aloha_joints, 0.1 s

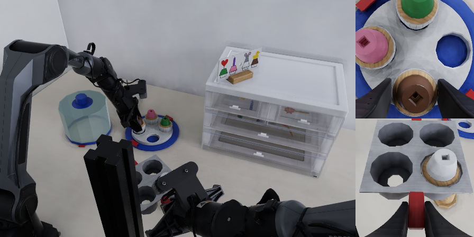R joints 68 78 -26 64 -14 -54, 130 11 142, 40 66 -64, 86 -51 1, 15. L joints 3 125 -81 -32 47 92, 445 261 43, 19 -36 -91, -89 -46 -1, 44. Camera -199 -140 657, 72 30 -62, 38 -93 0
[0.052, 2.179, -1.417, -0.559, 0.812, 1.597, 0.44, 1.192, 1.363, -0.454, 1.124, -0.244, -0.945, 0.15]

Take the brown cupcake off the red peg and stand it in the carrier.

[0.050, 2.183, -1.402, -0.563, 0.795, 1.601, 0.42, 1.192, 1.363, -0.454, 1.124, -0.244, -0.945, 0.00]
